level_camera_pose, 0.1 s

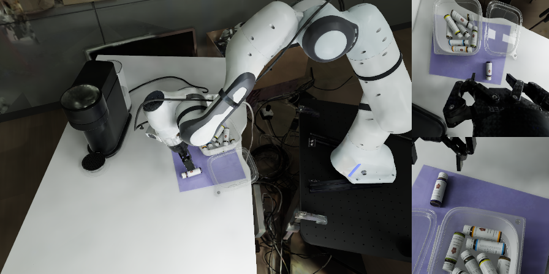R -63 915 664, 24 96 12, 35 3 -93, 88. Camera 1014, 0 77 64, 100 0 0
R484729416524596512535503407088

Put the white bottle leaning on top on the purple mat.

R487727415526596510536500407088
